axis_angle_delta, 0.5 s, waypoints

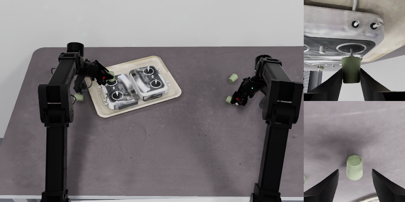R 496 -324 39, 26 37 -89, -81 59 1, 51. L 591 188 88, 40 -67 -62, 86 51 0, 26. Camera -392 40 979, 68 -2 -73, -2 -100 0

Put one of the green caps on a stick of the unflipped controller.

right position: 0.5 0.7 -2.1; rotation: 0.13 -0.67 0.73 0.5; gripper: 1.9
left position: 0.1 0.1 -1.2; rotation: 0.38 -0.92 0.00 1.0; gripper: 4.2
